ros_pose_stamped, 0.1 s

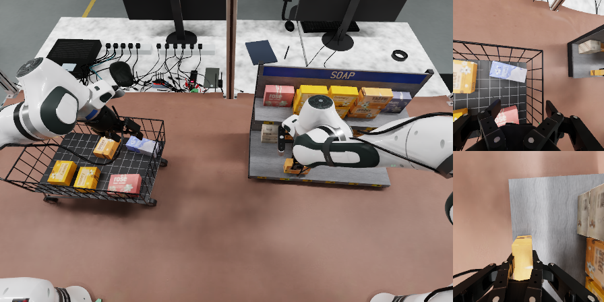R 515 -254 108, 0 1 -100, 100 -8 0, 34. L 489 341 299, 12 -33 -94, -11 -94 32, 89. Camera -6 10 1011, 54 1 -84, 2 -100 0
right_pose: {position: {x: 0.5150, y: -0.2536, z: 0.1085}, orientation: {x: -0.735, y: -0.678, z: -0.002, w: 0.004}}
right_gripper: {position: 0.0341}
left_pose: {position: {x: 0.4888, y: 0.3408, z: 0.2993}, orientation: {x: 0.983, y: -0.044, z: 0.067, w: 0.164}}
left_gripper: {position: 0.0892}

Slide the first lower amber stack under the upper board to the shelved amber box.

right_pose: {position: {x: 0.5109, y: -0.2650, z: 0.1030}, orientation: {x: -0.728, y: -0.686, z: 0.001, w: 0.001}}
right_gripper: {position: 0.0002}
left_pose: {position: {x: 0.4856, y: 0.3821, z: 0.2898}, orientation: {x: 0.989, y: -0.051, z: 0.067, w: 0.122}}
left_gripper: {position: 0.0890}
